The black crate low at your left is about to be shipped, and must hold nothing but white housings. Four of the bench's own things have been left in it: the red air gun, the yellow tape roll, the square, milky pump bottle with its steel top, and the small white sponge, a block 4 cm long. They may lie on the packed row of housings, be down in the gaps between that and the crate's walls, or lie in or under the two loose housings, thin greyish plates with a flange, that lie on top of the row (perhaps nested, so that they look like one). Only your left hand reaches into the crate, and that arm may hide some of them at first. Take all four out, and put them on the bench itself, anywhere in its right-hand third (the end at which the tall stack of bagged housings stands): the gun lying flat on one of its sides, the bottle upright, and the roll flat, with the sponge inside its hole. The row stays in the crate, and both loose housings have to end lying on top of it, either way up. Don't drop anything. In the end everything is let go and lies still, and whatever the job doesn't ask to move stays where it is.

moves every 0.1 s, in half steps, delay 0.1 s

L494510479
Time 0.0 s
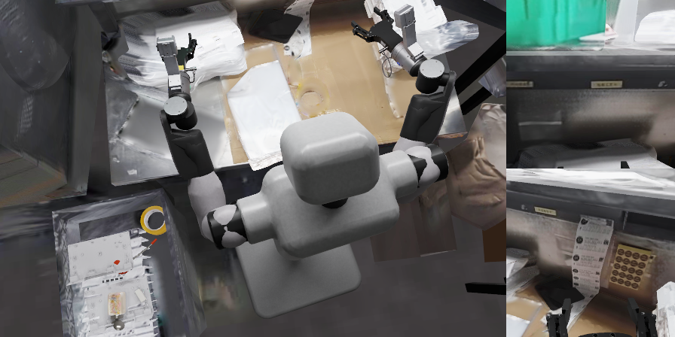C576 R580772428446525580583498556070e610802310 L447776410486527595599497516071e478801279

L490518456503502499500
L481536420506502496500
L474550392506502494500
L467562373504502495500
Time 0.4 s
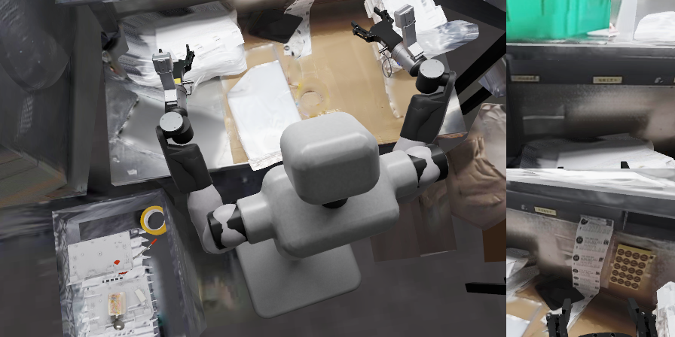C576 R580772428446525580583498556070e610802310 L444780397489523597599494513071e480801266

L467564368504502495500
L465566366504502495494
L465568366504500495494
L465566366505498491494
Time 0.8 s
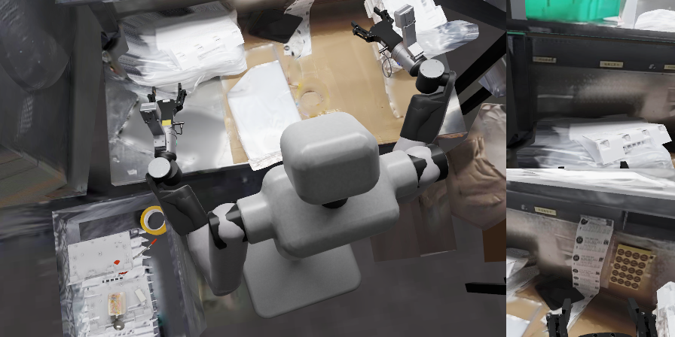C576 R580772428446525580583498556070e610802310 L438791371492517598599490509066e487795240

L466568364504498489500e543442405
L466566364505496487500e538440418
L468568364505494485500
L468566364506490481500
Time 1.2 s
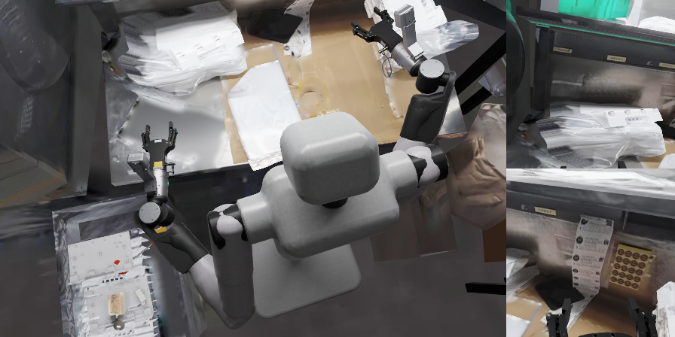C576 R580772428446525580583498556070e610802310 L433801346493511599598480509064e496785224

L469562363507488479500
L469560363508488475494e520454460
L469558363509486473494e508456463
L473560362505486472494
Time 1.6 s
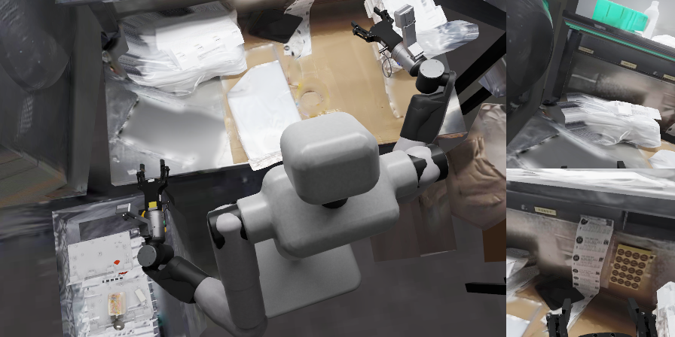C576 R580772428446525580583498556070e610802310 L427812319487504599592463514059e502778218

L474558364506484470500
L472556364501484473500
L472556364496484475500e483460469
L475554363484486480500e474446459
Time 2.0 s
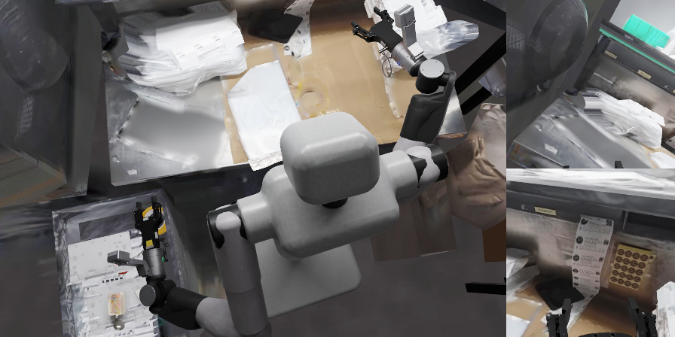C576 R580772428446525580583498556070e610802310 L421821292476504597581446522057e502772213

L481560365472492482500
L478556366463494485494
L474554364455496491494
L475554363440500496494
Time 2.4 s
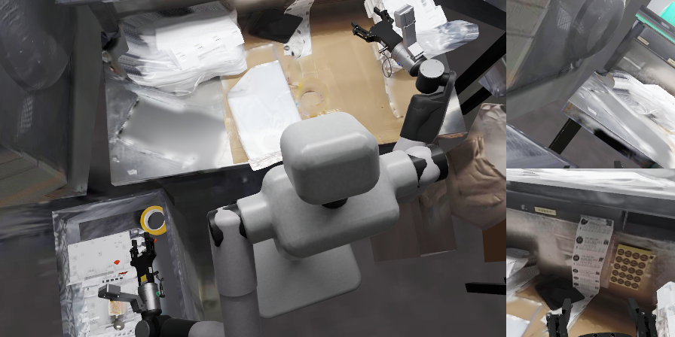C576 R580772428446525580583498556070e610802310 L417833266474529592574446539052e498761206

L476554361431502498500
L477550363424504500500
L478548366419508502500
L481544375423510503495
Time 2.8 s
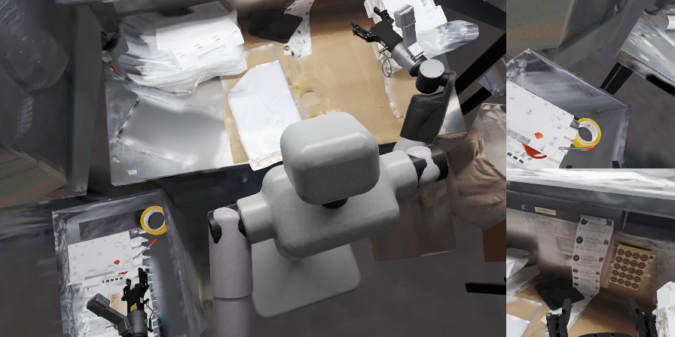C576 R580772428446525580583498556070e610802310 L412845238475573564575473560049e493748201

L481540382427510503495e495480496
L487530415447506501500e508510501
L481516449467500504500
L492508480485500501500
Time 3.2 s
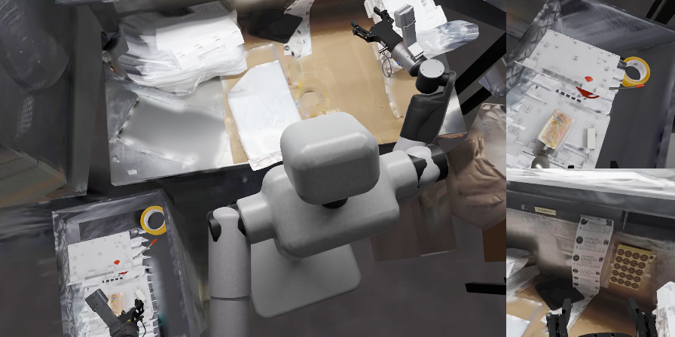C576 R580772428446525580583498556070e610802310 L409852219476592531578499562045e492744200

Le504508501
Le506508502
hold
hold
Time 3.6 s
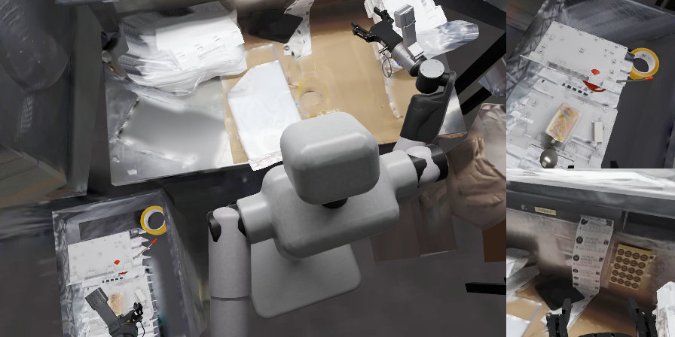C576 R580772428446525580583498556070e610802310 L409852218477593529578500562045e492745200

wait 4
L501516504499502497500
L501534509497502497500
L502564518493504496500e487554514
L502586524491504495500e480568521
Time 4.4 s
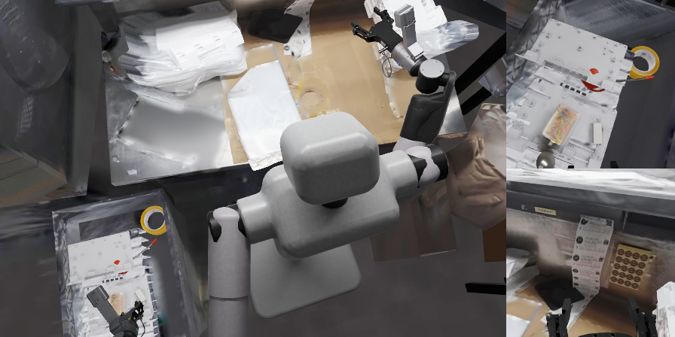C576 R580772428446525580583498556070e610802310 L409859219479594526579501561045e489749202

L501592534496504494500
L500590530494504494500
L501568522496504494500
L501546517497502497500
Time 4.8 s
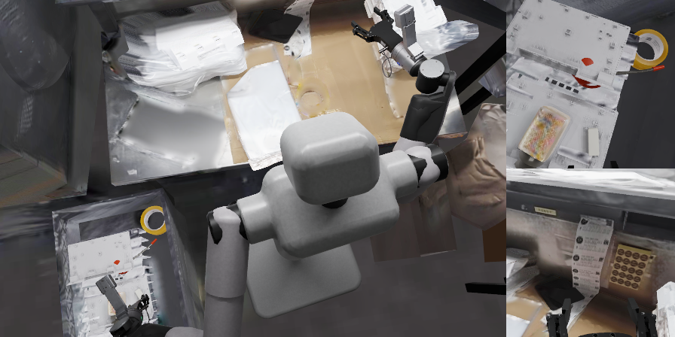C576 R580772428446525580583498556070e610802310 L410875225483596524581500559045e485759205

L498522506
L499510502
L499502497
L501502498
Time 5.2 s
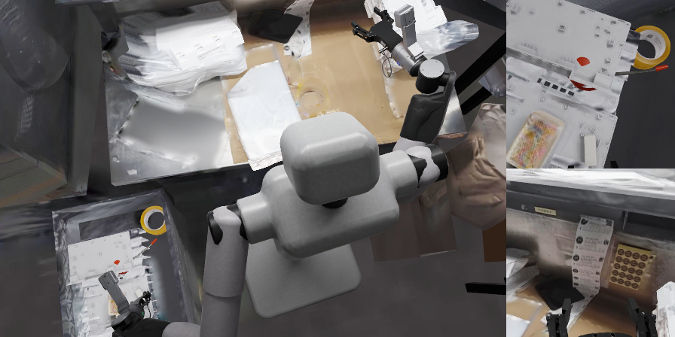C576 R580772428446525580583498556070e610802310 L409878226483596523581500559045e483762207

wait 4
L497516501
L494532504
L492540510
L492540512
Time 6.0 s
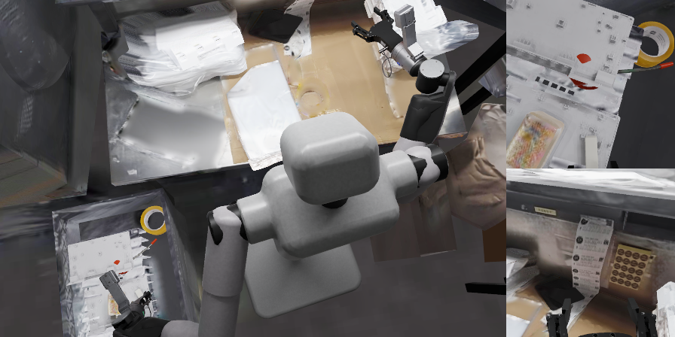C576 R580772428446525580583498556070e610802310 L409883226483596522581500559045e481765209

L492540512
L492538512
L496522507500500500460
L499508504500500500460
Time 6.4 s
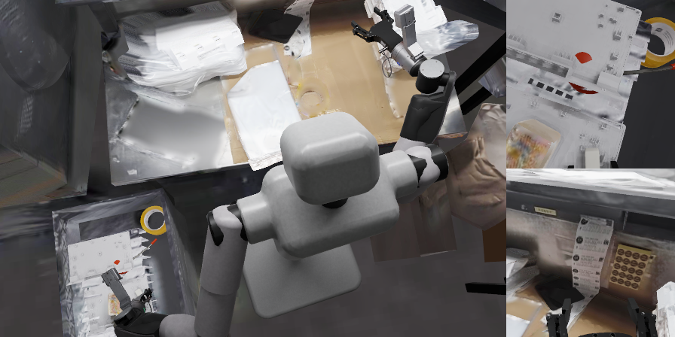C576 R580772428446525580583498556070e610802310 L408890228484596522581500559032e478770212

L500500500500500500468
L500500500500500500488
L500500500500500500493
L500500500500500500493
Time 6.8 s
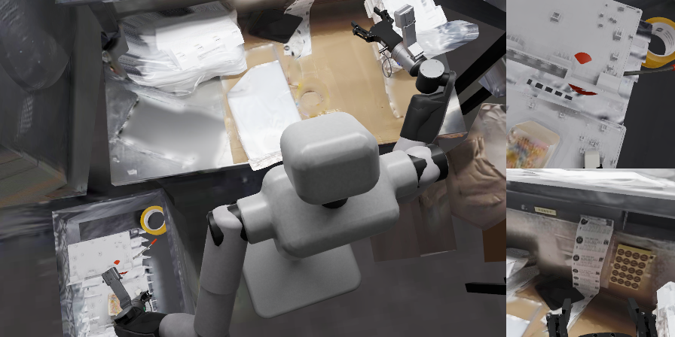C576 R580772428446525580583498556070e611802310 L408890228484596522581500559008e479769211

L500500500500500500493
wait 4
R482508485494490498500 L500480500
R461514472489480496500 L500458500
R431526449482462492500 L508430520513496506493
R407534430476450490500 L518412540525494515493
R399542423473444487500 L534416569542492525493
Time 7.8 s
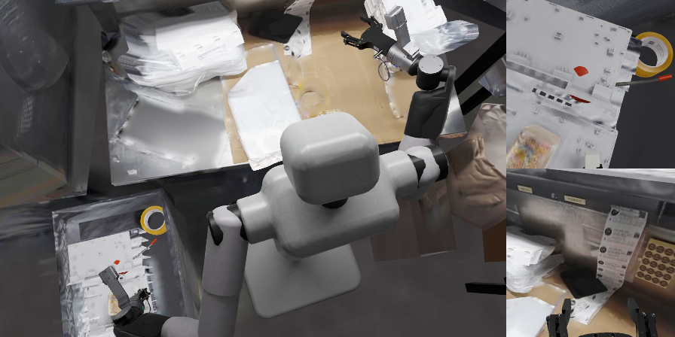C576 R567777417430537561567504575070e618799314 L409878233479593530580499560008e487766209

R394540420473442487500 L541426590554490533493
R396540420478446484500 L549434597557486526493
R397540418482448485500e555454563 L548432601556486517493
R397540412488452485500e545456560 L542430605552488503493
